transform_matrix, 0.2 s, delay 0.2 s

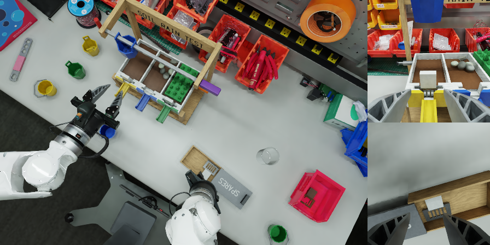R 490 -189 68, 31 -4 -95, 44 89 11, 38. L 594 186 170, 95 -3 -32, -5 -100 -3, 37. Camera 488 -102 921, 16 8 -98, 47 -88 0
right matrix: -0.844 0.441 0.306 0.490 0.452 0.891 -0.037 -0.189 -0.289 0.108 -0.951 0.068; gripper: 0.038
left matrix: 0.318 -0.045 0.947 0.594 -0.043 -0.999 -0.033 0.186 0.947 -0.030 -0.320 0.170; gripper: 0.037

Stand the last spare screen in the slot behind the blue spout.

right matrix: -0.953 0.221 0.206 0.494 0.217 0.975 -0.040 -0.177 -0.209 0.006 -0.978 0.068; gripper: 0.039
left matrix: 0.318 -0.045 0.947 0.594 -0.043 -0.999 -0.033 0.186 0.947 -0.031 -0.320 0.170
